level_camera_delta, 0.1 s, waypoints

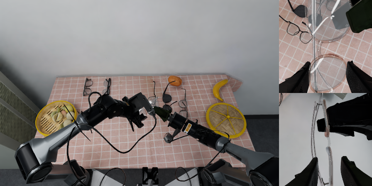R 66 644 347, -86 -8 51, -22 -84 -49, 30. L -1 663 340, 48 83 30, 48 4 -88, 47. Camera 923, -1 83 56, 100 1 0

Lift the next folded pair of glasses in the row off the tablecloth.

R500500503501501500470 L499501498500501501494
